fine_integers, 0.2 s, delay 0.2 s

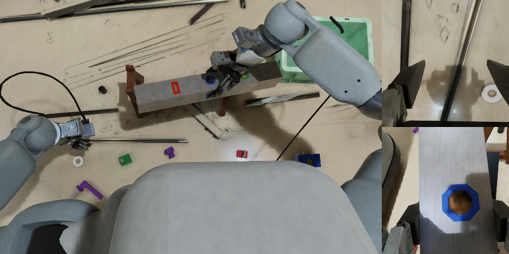R 363 -29 324, -28 58 -76, 96 23 -18, 59. L 255 397 112, 13 -13 -98, -97 -22 -10, 70. Camera 101 26 1196, 16 0 -99, -2 -100 0
36337,-2945,32442,-15891,-19009,-3689,5909,25529,39734,11187,24221,-19435,2855,7030

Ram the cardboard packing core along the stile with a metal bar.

39162,1214,32440,-16751,-19614,-4381,1766,24959,40363,9657,23210,-20959,1367,6926
